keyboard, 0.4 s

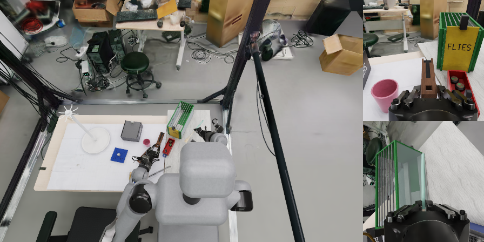R 78 1241 587, -43 70 57, 63 69 -36, 6. L -185 1314 503, 26 47 84, 95 0 -30, 30. Camera 1365, -1 88 47, 100 1 0

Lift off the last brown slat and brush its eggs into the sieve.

R> d1 f37 w15 k9 e3 j4 x6 L> a3 f24 w1 q1 z18
